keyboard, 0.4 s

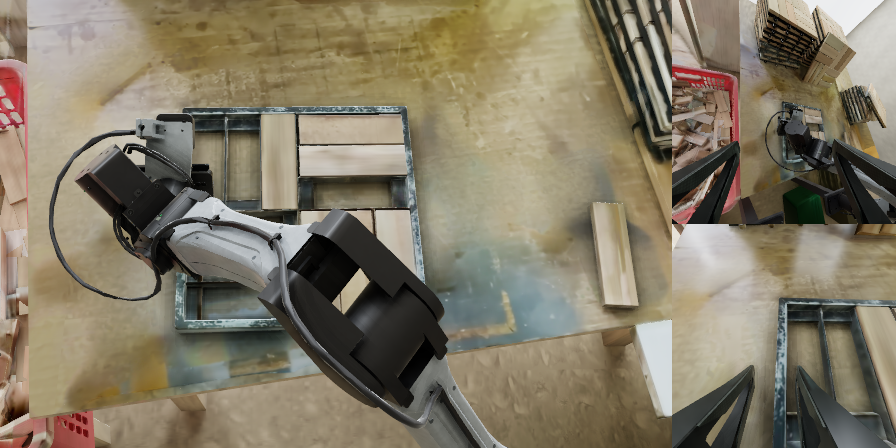R -139 825 412, -4 67 74, 100 -1 6, 44. L -314 499 271, 32 62 72, 87 -50 4, 98. Camera 852, 8 92 39, 100 -8 0

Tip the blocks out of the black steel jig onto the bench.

R> a1 f1 x44
